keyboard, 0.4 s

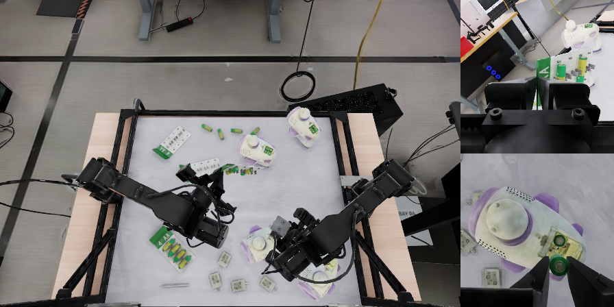R 152 842 115, -29 93 21, 59 1 81, 13. L -25 722 280, 45 27 85, 69 50 -52, 1. Camera 1031, 0 91 42, 100 -1 0

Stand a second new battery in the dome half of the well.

R> a3 f5 k1 e1 l1 x13 L> x1
